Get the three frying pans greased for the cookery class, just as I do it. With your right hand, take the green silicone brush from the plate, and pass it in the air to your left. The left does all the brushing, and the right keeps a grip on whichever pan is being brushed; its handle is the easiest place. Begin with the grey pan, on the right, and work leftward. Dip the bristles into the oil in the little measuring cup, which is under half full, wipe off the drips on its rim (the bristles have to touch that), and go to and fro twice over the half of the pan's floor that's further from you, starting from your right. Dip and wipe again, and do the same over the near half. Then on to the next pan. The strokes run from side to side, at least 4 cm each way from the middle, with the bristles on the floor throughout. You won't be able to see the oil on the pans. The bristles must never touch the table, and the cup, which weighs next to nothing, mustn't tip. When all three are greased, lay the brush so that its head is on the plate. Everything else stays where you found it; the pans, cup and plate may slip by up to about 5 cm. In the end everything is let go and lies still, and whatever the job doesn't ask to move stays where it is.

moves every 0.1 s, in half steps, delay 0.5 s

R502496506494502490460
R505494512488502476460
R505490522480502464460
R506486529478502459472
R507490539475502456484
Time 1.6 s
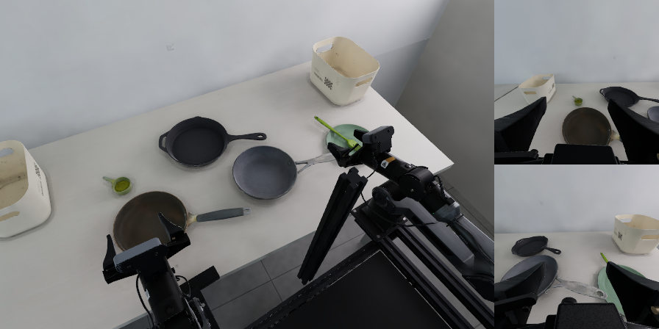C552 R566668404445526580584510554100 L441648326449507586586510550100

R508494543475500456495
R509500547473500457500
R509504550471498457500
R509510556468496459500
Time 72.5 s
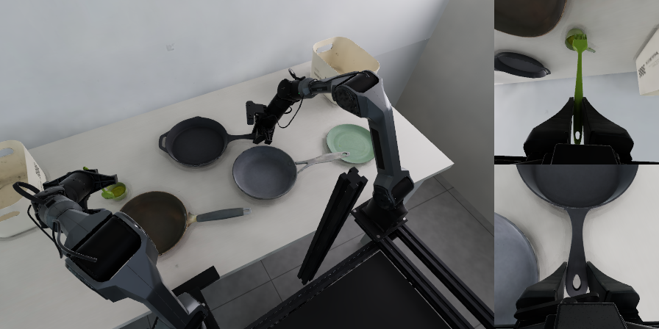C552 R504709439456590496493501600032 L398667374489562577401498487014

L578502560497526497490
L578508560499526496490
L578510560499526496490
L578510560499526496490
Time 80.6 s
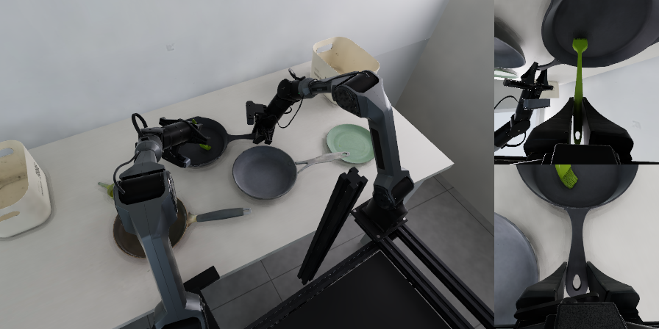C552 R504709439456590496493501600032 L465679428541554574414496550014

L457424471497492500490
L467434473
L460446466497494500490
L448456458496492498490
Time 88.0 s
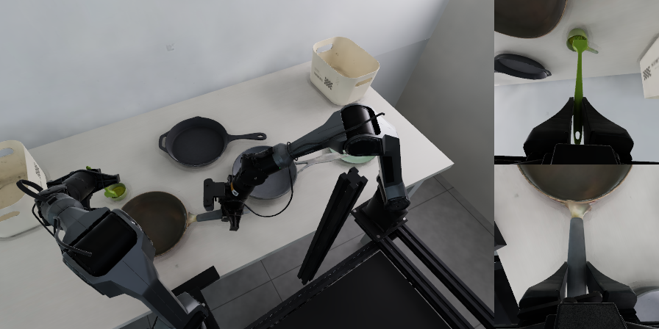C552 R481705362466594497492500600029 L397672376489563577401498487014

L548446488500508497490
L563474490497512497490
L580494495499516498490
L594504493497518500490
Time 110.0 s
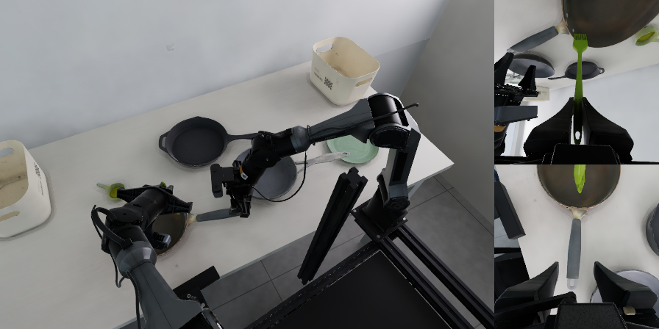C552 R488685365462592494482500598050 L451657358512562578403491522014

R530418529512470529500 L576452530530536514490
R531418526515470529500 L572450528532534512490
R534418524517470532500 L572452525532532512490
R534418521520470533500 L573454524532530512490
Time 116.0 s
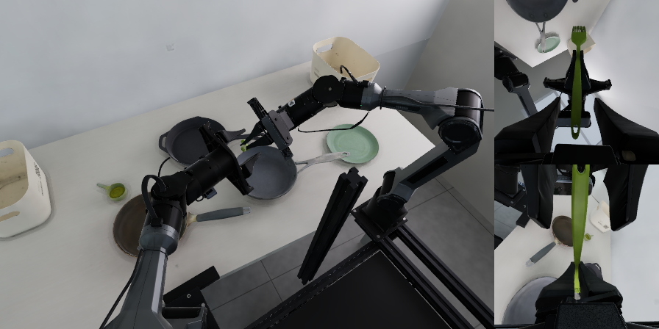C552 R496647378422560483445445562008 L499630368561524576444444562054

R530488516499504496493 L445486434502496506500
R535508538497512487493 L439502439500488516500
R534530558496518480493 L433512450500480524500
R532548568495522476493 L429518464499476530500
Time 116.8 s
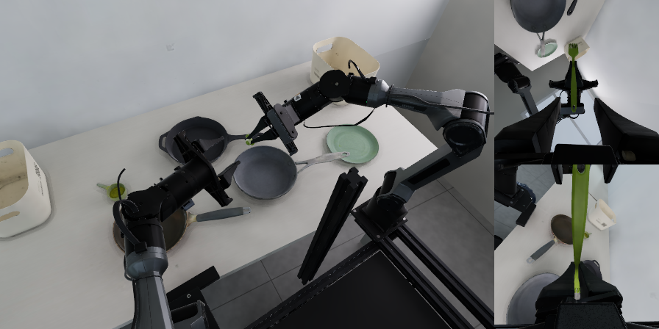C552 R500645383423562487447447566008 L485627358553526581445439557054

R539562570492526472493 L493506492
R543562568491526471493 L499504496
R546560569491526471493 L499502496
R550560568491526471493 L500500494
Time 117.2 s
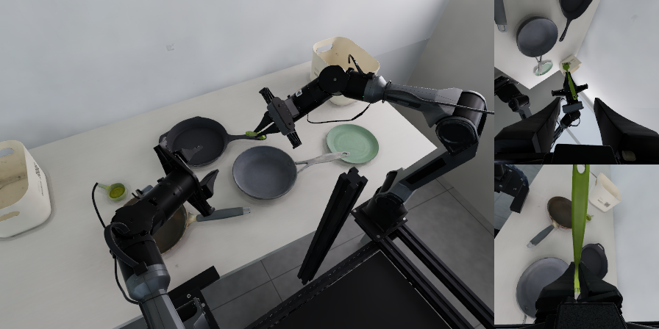C552 R505652394429571495450456574008 L475629355539533586447431550054

R555560566491526474493 L502500496
R559558562491528474493
R561556561491528474493
R565556557489528472493
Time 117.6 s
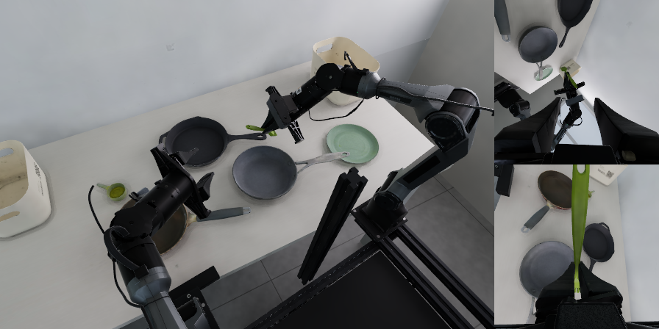C552 R511660404439579501456465583008 L474630354537535586448431550054

R567556556489528472493
R571554552489528472493
R573552551489528472493
R576550548488530474493
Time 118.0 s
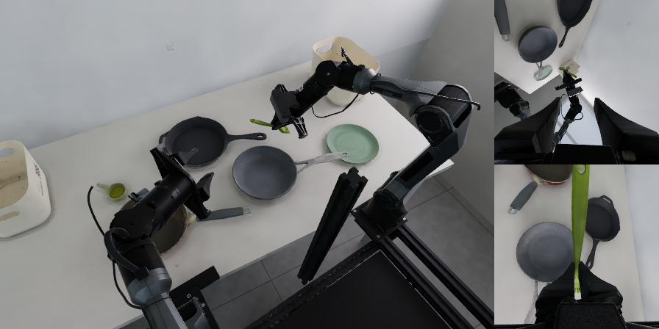C552 R519667415450586507466473590008 L474630354537534586448430550054

R579550546489530475493
R582548543489530475493
R583548542491530474493
R587546536489530472493
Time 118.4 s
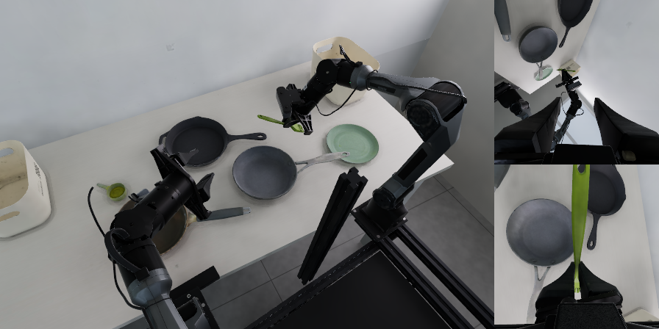C552 R529674423463592509478482596008 L474630354537535586448431550054

R588544535489530472493
R590542531488528474493
R590540528489528475493
R591538522489528475493
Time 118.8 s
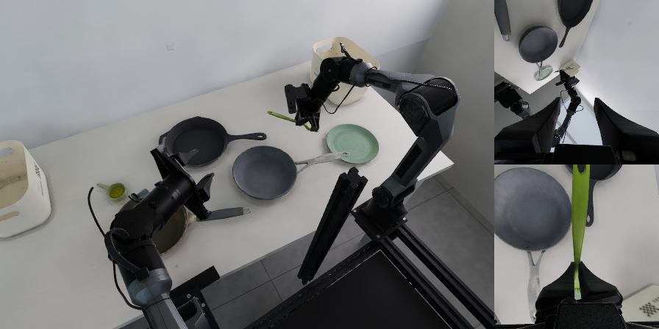C552 R541680430476596510493488599008 L474630354537535586448431550054

R591536519489528475493
R594536517488530474493
R595536516488530474493
R570526508491520481493
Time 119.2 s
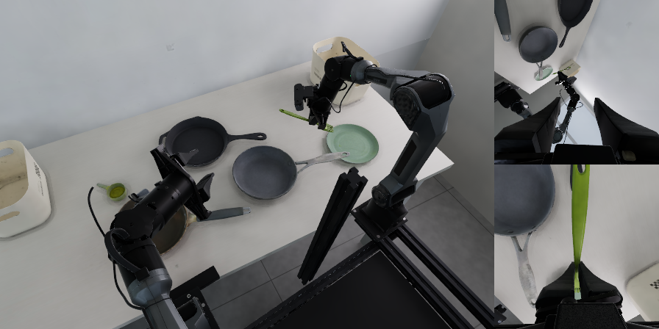C552 R555686437491599509510492599008 L474630354537535586448431550054

R562530505490518482493
R557532501488516484493
R557538501487516482493
R544528499491510487493
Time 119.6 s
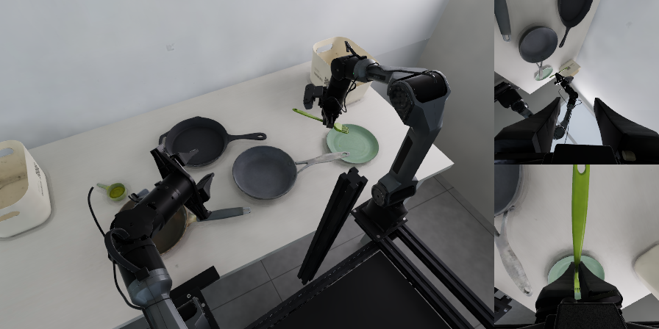C552 R566690440502600506524494597008 L474630354537535586448431550054

R531528497491506489493
R524530495491504489493
R522534495489504491493
R520532496491504492493
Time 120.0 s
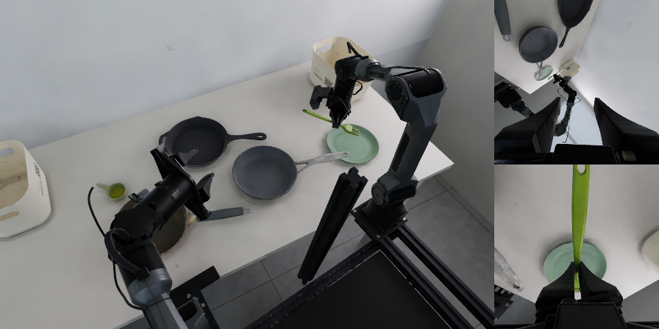C552 R574694441509600502533495594008 L474630354537535586448431550054

R519528497492502494493
R517526498493502492493
R517526498493502492493
R517526498495502494493
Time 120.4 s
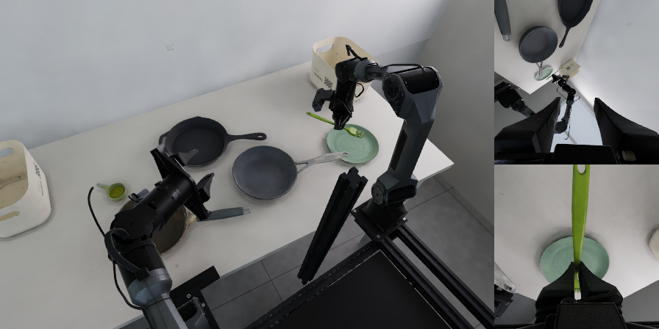C552 R577697441513599498536497593008 L474630354537535586448431550054

R516520500496500495493
R514514501
R513512500
R511510498
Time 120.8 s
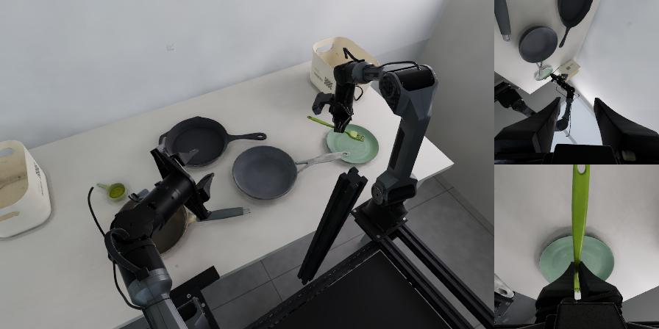C552 R578700440515599494537500593008 L474630354537535586448431550054

R511510498
R511510498
R509508498
R506504498
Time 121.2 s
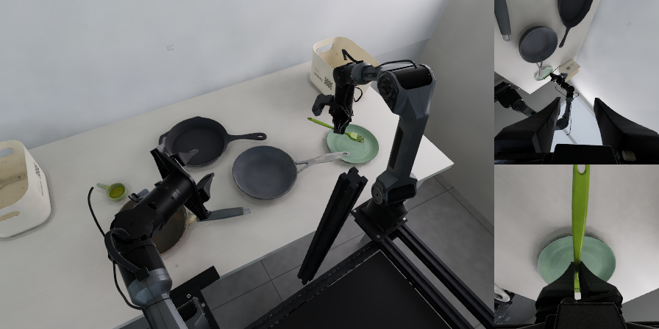C552 R579702441515599494538500592008 L474630354537535586448431550054

R503502497
hold
hold
hold
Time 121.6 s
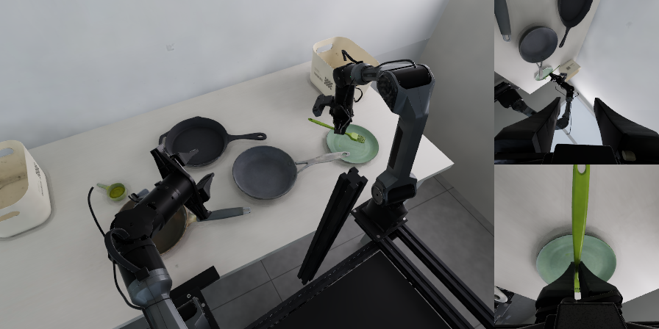C552 R580703441517598493538500593008 L474630354537535586448431550054

R500524500497500497493
R498548501496500493493
R498550501498500491493
R496542498499500493493
R493524498
R493514498
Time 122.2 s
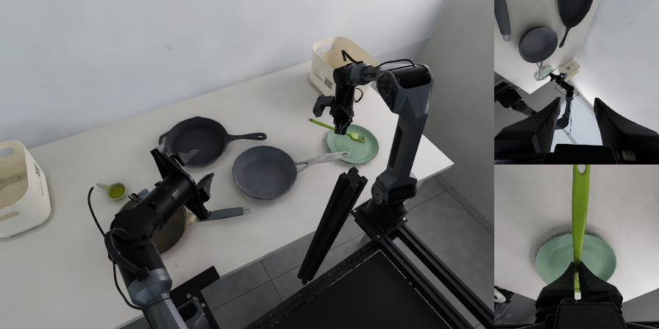C552 R580703441517598493538500593008 L474630354537535586448431550054

R494506500
R494502500
R495500497499498498528
R495500497499498498528
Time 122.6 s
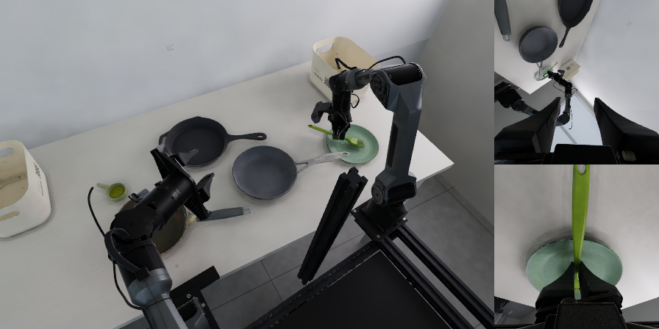C552 R581711441521597492538500592008 L474630354537535586448431550054

R493500498500498500520
R496500498
hold
hold
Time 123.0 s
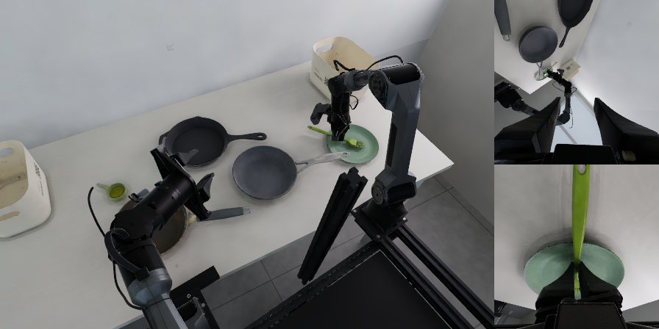C552 R581712441521597492539500592014 L474630354537535586448431550054

hold
R496478501
R491454502
R493410504512498505500
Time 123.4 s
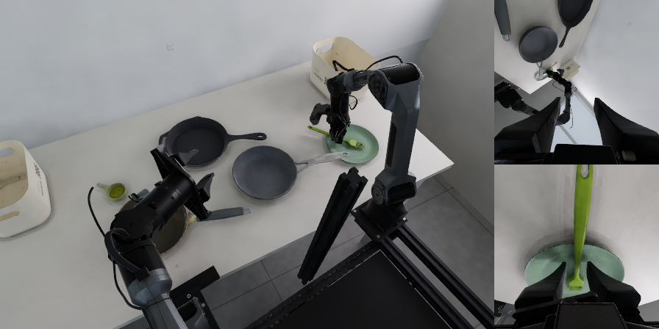C552 R580712441522597492538499593034 L474630354537535586448431550054

R495374507523498512500
R500372503527496513500
R503388495526496512500
R506432492515498508500
R508468491507500505500
R505490493
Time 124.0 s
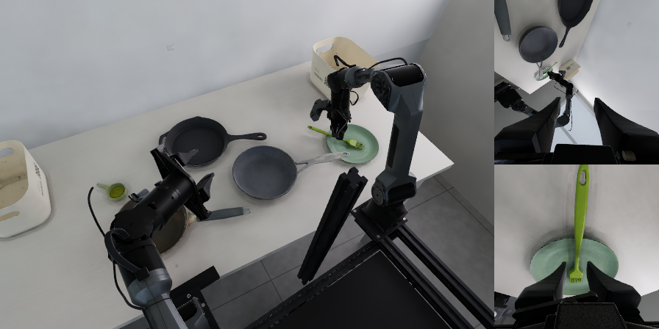C552 R579701442520598498537495593034 L474630354537535586448431550054

R506496495
R503494497
R503494497
R503496497
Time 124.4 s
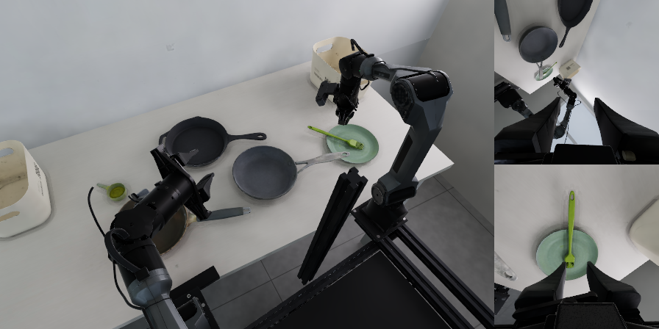C552 R579687442516598509535486593034 L474630354537535586448431550054

R503496497
hold
hold
hold
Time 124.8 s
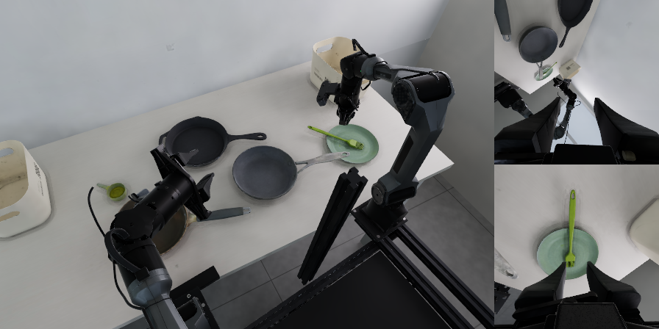C552 R579687442515598509535486593034 L474630354537535586448431550054

hold
hold
hold
hold
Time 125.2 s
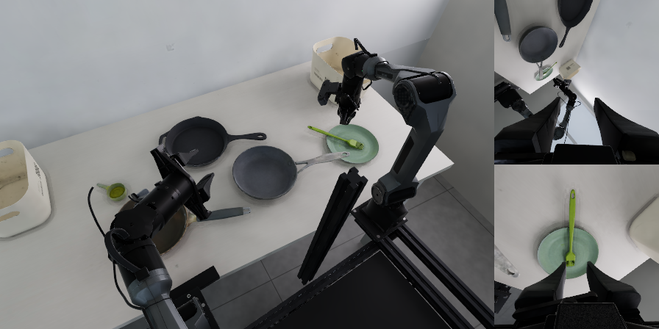C552 R580687442515598509536486592034 L474630354537535586448431550054

hold
hold
hold
hold
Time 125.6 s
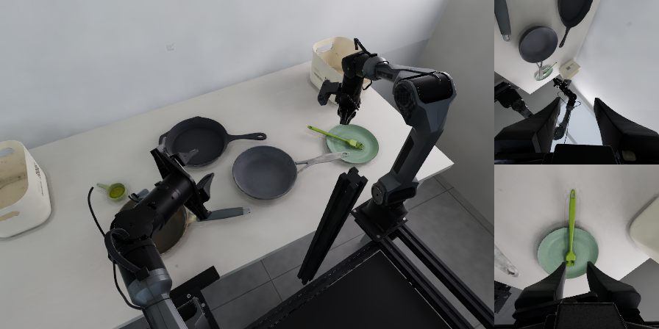C552 R580687442515598509536486592034 L474630354537535586448431550054

hold
hold
hold
hold
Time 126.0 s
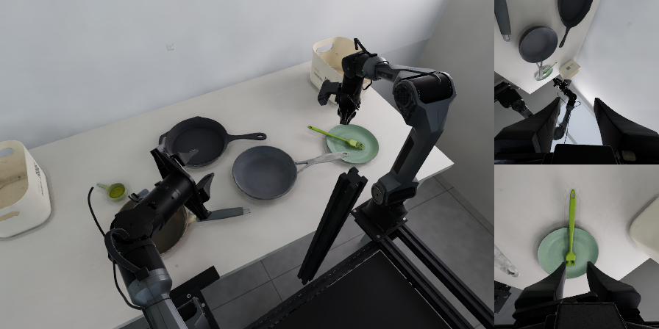C552 R580687442515598509536486592034 L474630354537535586448431550054

done
